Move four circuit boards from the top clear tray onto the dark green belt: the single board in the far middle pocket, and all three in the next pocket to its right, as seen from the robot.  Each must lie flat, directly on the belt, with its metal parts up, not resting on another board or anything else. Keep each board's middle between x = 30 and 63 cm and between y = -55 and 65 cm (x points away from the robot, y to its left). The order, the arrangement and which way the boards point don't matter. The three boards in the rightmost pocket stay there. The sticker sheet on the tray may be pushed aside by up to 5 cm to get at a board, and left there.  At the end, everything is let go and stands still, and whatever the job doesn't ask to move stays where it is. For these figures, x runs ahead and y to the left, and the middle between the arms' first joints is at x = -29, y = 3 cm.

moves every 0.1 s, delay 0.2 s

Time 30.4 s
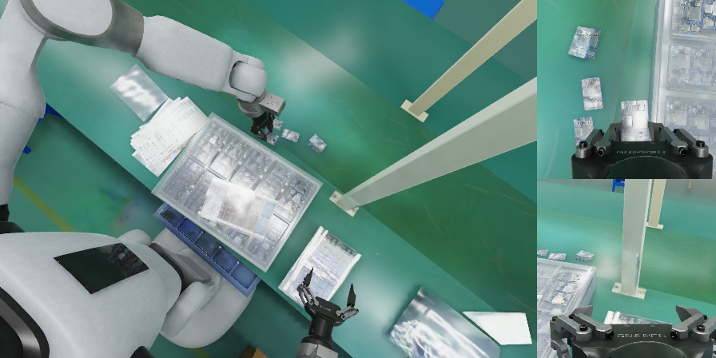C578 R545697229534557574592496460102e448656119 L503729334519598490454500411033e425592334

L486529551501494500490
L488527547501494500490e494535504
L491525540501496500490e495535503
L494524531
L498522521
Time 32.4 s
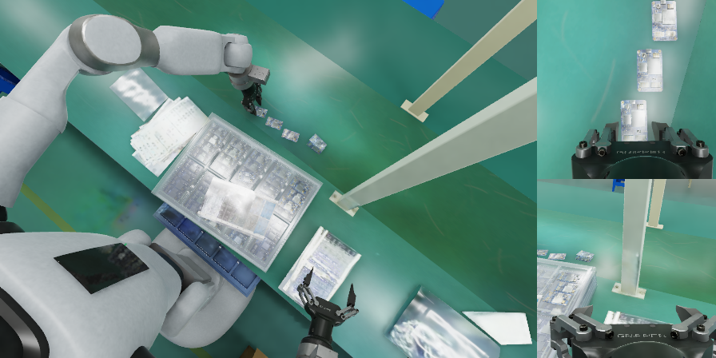C578 R545697229534557574592496460102e448656119 L494750366520598493465501406043e421616336

L493459455499497500500e467460511
L490465440498497500500e466467509
L490471435498497499500
L489484430498498500500
L487493430499497500500
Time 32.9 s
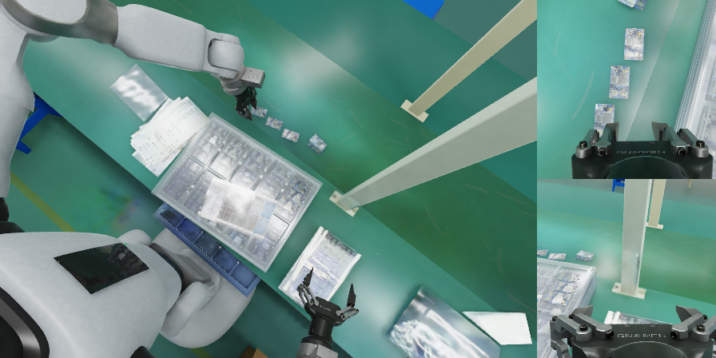C578 R545697229534557574592496460102e448656119 L491731350520598496472502404043e409598340

L486499430499498500500e495495500
L486501432499498500500e502496499
L487502442500498501500
L489502447499499501500
L492501459499499500500
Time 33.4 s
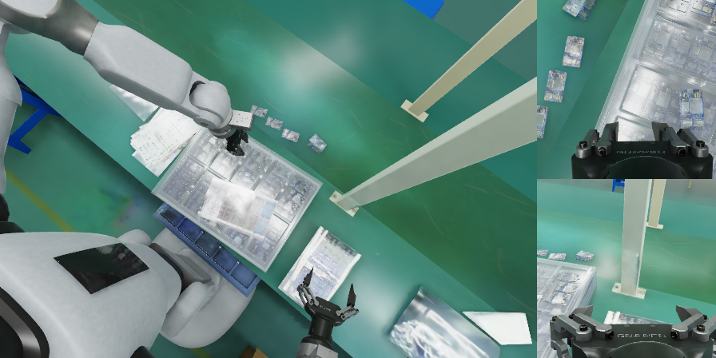C578 R545697229534557574592496460102e448656119 L484728318521598497480502402043e404594341

L494501466e516491495
L496500477e520484493
L496500487
L498500496
Le506494497
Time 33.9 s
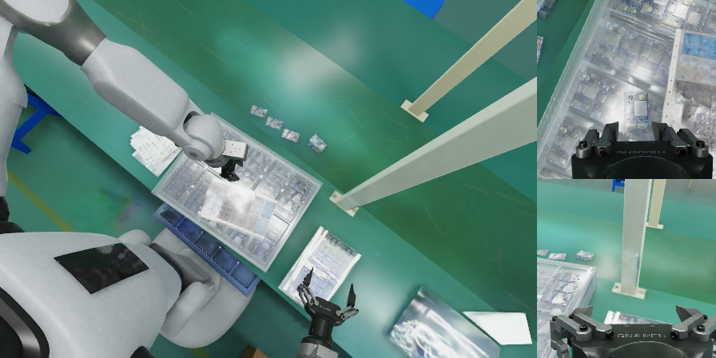C578 R545697229534557574592496460102e448656119 L481729301521598496481500402043e409593340

Le505494497
hold
hold
hold
hold
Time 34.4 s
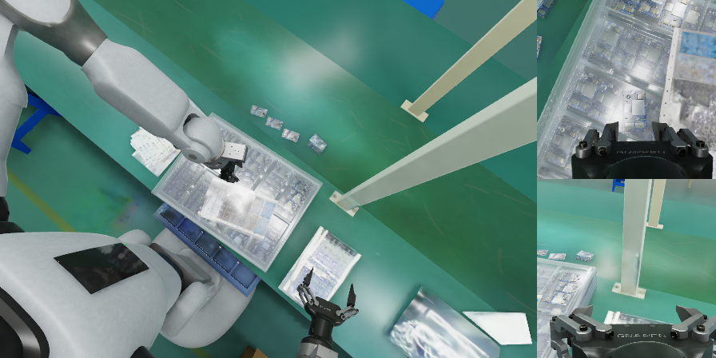C578 R545697229534557574592496460102e448656119 L481729300521598497481501402043e411591339

L502502500
L505504499
L509509499e523493491
L512512498e529493488
L507512503
L503513504
L500510502
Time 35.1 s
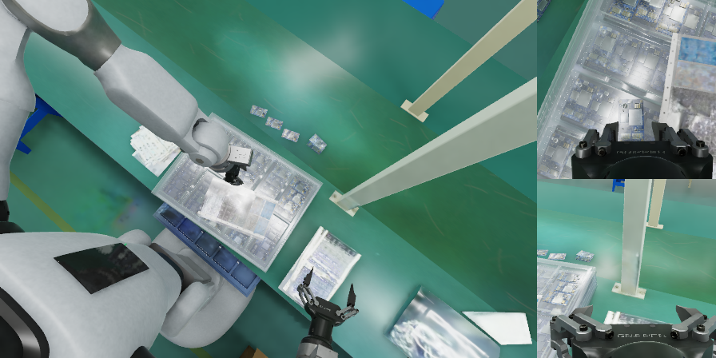C578 R545697229534557574592496460102e448656119 L484733299521598496481500402043e418590336

L501506501e509498496
L501503501500500500482e509494495
L500500502501500500482
L500500502501499500488
L500500501500500500493
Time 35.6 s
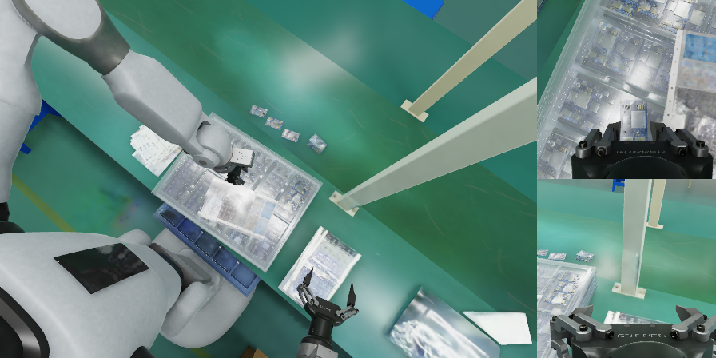C578 R545697229534557574592496460102e448656119 L485736299521598496481500402035e422591335

L500493501500500500493
L500486502500500500493
L502480503
L503476502e496478496
L502485501e499484496
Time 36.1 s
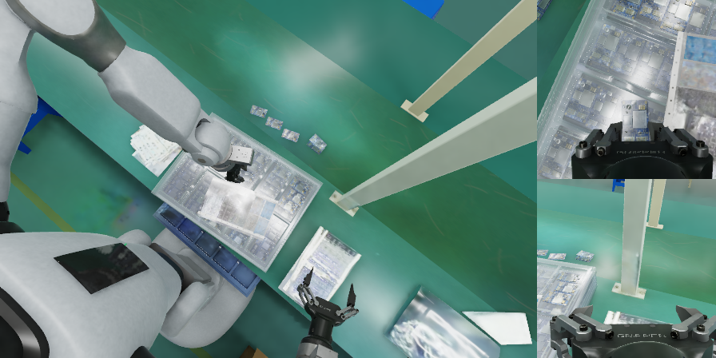C578 R545697229534557574592496460102e448656119 L484732300520598497481501402033e421588334

L500496501
L498501499
hold
hold
L499500506
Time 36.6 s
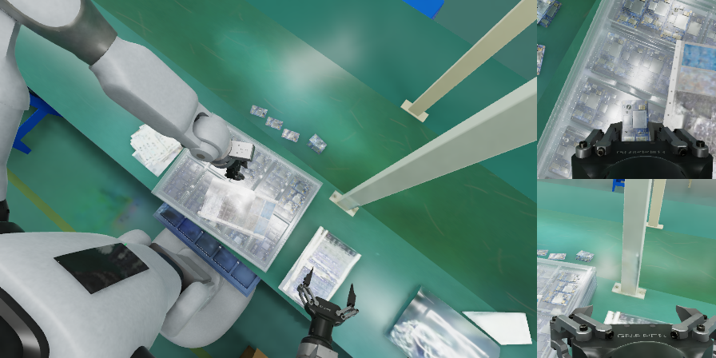C578 R545697229534557574592496460102e448656119 L485728301521598497481501402033e420583334

L499500512
L499499530501501500490
L498499542501502500490e492491500
L497499559501502499490e489490501
L497499567501503499490
L496499573502502500490
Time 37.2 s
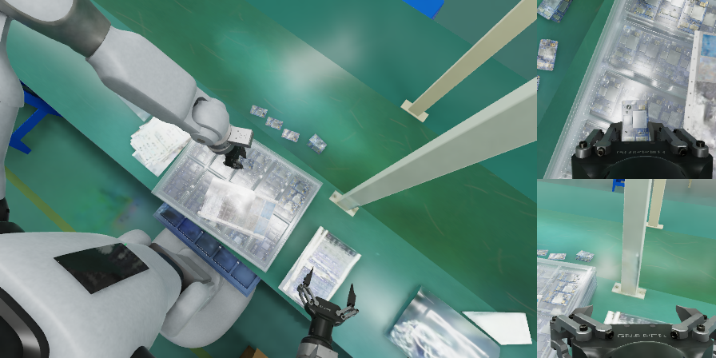C578 R545697229534557574592496460102e448656119 L484728311520598495477499403033e417581334

L498498572502503500490
L498502573501503499490
L497508574501502499490
L495519569502502500490
L497526565502503500490
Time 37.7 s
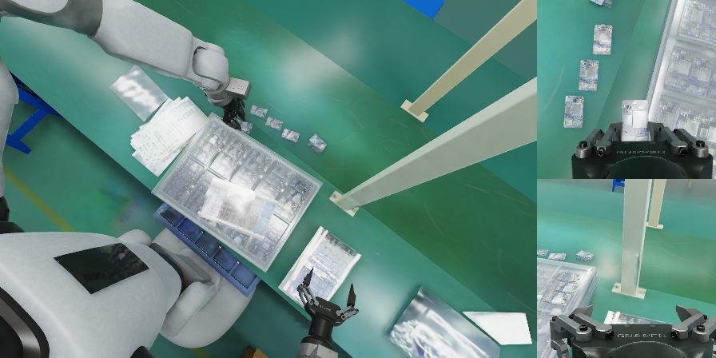C578 R545697229534557574592496460102e448656119 L482729345520598493469499405033e414583336

L497529555501503500490e505544506
L498528551502502499490e504546504
L500526541
L499525534
L501522522
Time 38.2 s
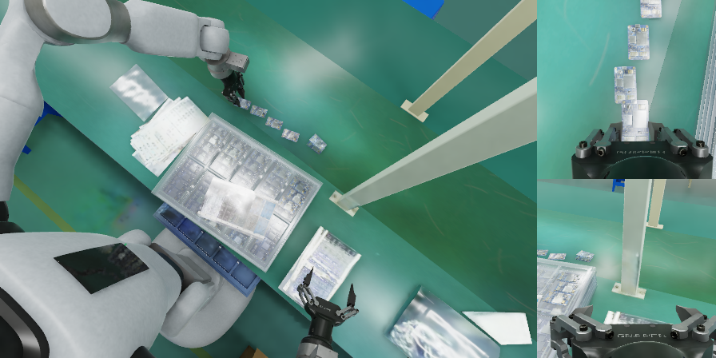C578 R545697229534557574592496460102e448656119 L479743371520598492464499407033e417602338

L501520515
L502514507
L502509503
L502503502
L502500501
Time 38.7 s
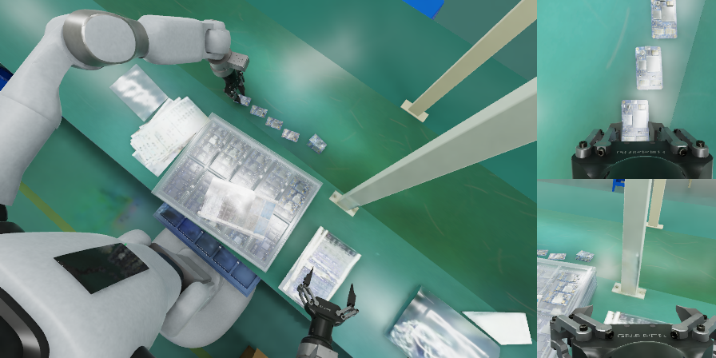C578 R545697229534557574592496460102e448656119 L479753378520598493464500407033e420616337

hold
hold
hold
L501500500500500500514
L501500500500500500511
L501495500500500500507
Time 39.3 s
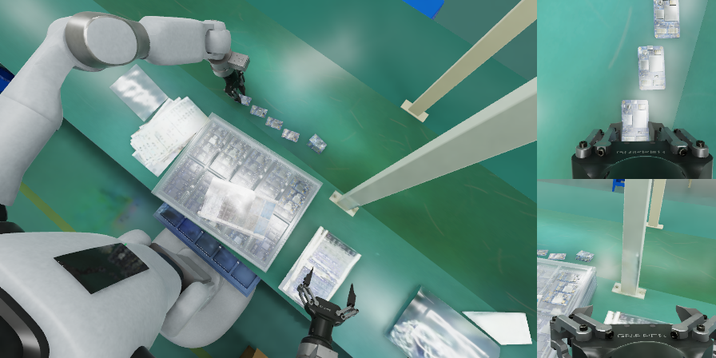C578 R545697229534557574592496460102e448656119 L479753379520598493464501407034e420616337

L500490500
L498477501
L495468502
L492458503
L488453502e473461508
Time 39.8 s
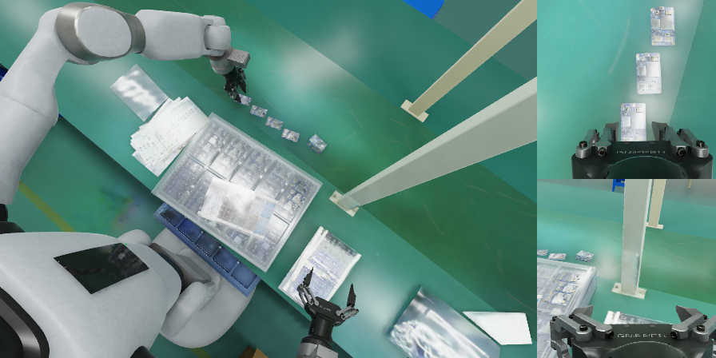C578 R545697229535557574592496460102e448656119 L480747378520598493464501407043e418610337

L486457502e471467507
L491464499
L493477497
L494485500
L494495500
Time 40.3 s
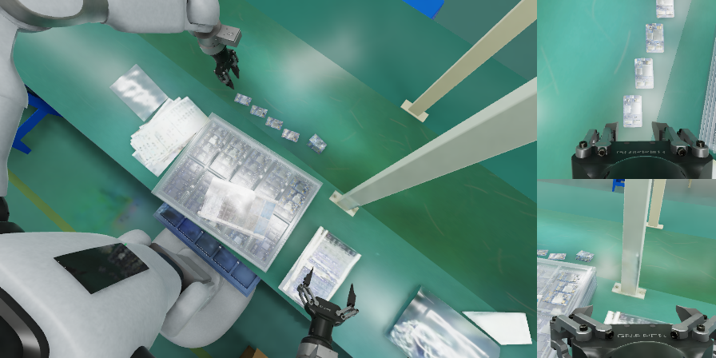C578 R545697229535557574592496460102e448656119 L476726380521598493464501407043e409594340

L496499501
L496501501
L496501501
L497500502
L497500502
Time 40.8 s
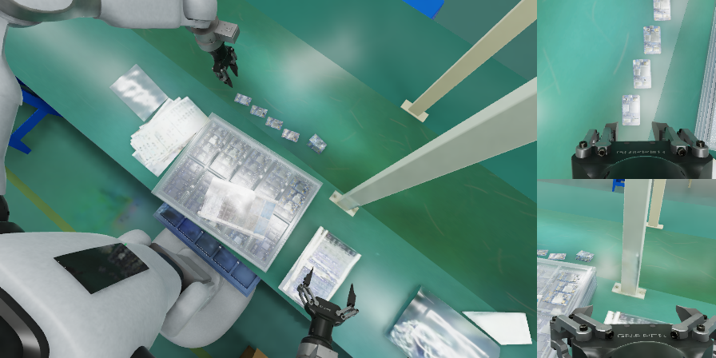C578 R545697229535557574592496460102e448656119 L475723379520598493464501407043e407591340

L498500501
hold
hold
hold
hold
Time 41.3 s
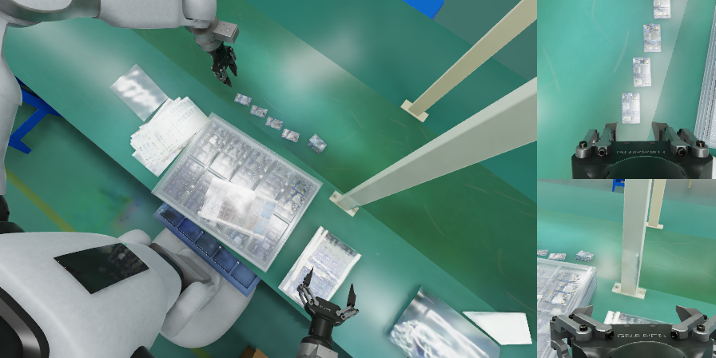C578 R545697229535557574592496460102e448656119 L474723380520598493464501407043e407591340

hold
hold
hold
hold
hold
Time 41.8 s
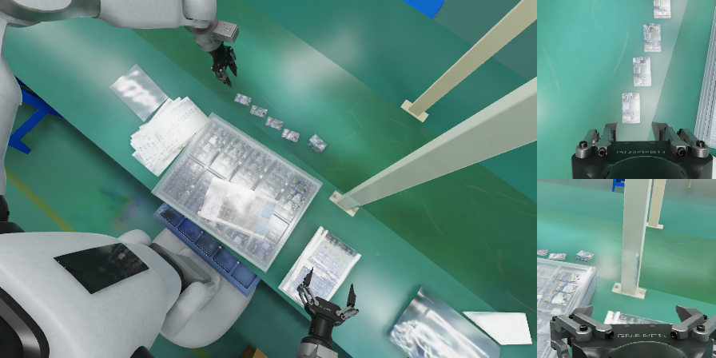C578 R545697229535557574592496460102e448656119 L474723380520598493464501407043e407591340

hold
hold
hold
hold
hold
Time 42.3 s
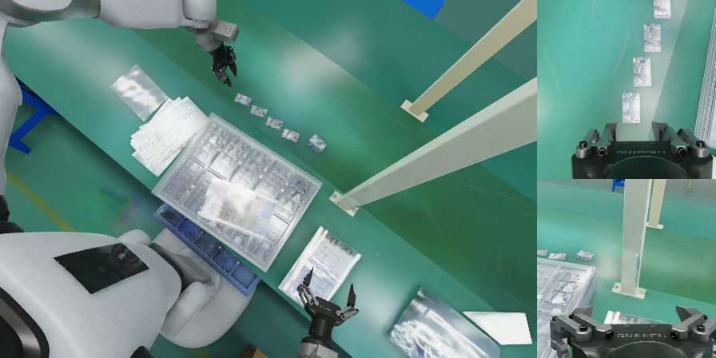C578 R545697229535557574592496460102e448656119 L474723380520598493464501407043e407591340

done
